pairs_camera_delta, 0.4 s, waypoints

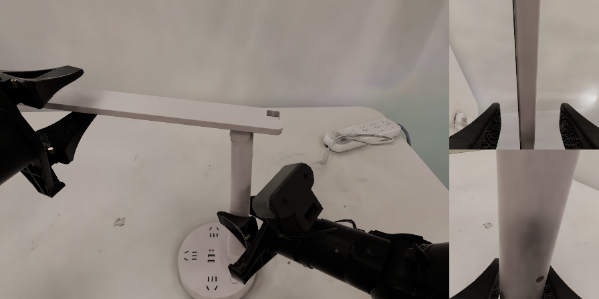R 14 92 388, -73 -13 67, 64 -50 59, 29. L -166 -59 286, 35 -61 71, 5 -74 -67, 45. Camera 474, -1 -77 -64

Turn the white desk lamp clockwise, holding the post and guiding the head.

R: position x=-1 y=-2 z=+0 rotation rx=+0.5 ry=+0.1 rz=+0.3 grip=-2 | L: position x=+2 y=+0 z=+1 rotation rx=-0.2 ry=+0.1 rz=+0.2 grip=-39
